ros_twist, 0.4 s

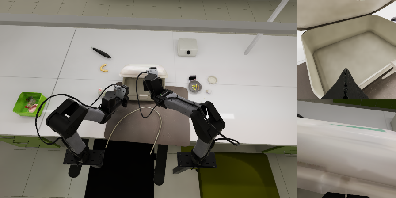R 425 -42 172, 87 16 -47, 19 -98 2, 0. L 372 92 93, 80 -48 -35, -51 -86 0, 0. Camera -145 -26 971, 47 -1 -88, 2 -100 2

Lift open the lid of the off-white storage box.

right_twist: {linear: {x: 0.125, y: 0.002, z: 0.105}, angular: {x: -0.04, y: 0.21, z: 0.12}}
right_gripper: {position: 0.000}
left_twist: {linear: {x: 0.000, y: 0.000, z: 0.000}, angular: {x: 0.00, y: 0.00, z: 0.00}}
left_gripper: {position: 0.000}
